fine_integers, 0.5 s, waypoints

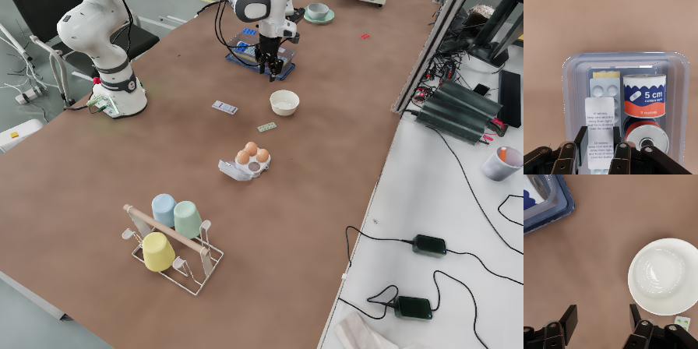R 460 -211 115, 1 -2 -100, 91 -41 1, 61. L 383 35 93, -1 0 -100, -4 -100 0, 30. Camera 884 -1138 848, -24 54 -81, 89 46 4
46028,-21063,11524,26187,17027,-6,6080,38308,3465,9288,31406,-618,-206,3049

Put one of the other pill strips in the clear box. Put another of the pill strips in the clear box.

49600,-29134,12026,27273,15655,32,6123,38387,2927,7451,31401,-617,-14,0
